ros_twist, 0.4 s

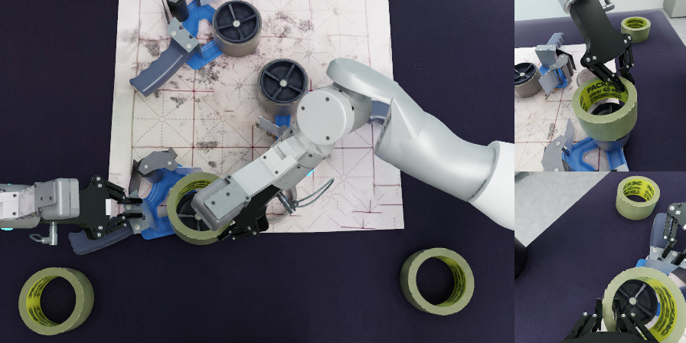R 231 65 109, -44 55 -71, 78 63 0, 13. L 261 199 80, 7 -77 -63, -100 -8 -2, 13. Camera 165 2 828, 20 2 -98, 1 -100 -1

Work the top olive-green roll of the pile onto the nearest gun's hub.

right_twist: {linear: {x: -0.012, y: 0.018, z: -0.016}, angular: {x: 0.00, y: 0.00, z: 0.00}}
right_gripper: {position: 0.000}
left_twist: {linear: {x: 0.001, y: 0.000, z: 0.000}, angular: {x: 0.00, y: 0.00, z: 0.00}}
left_gripper: {position: 0.015}
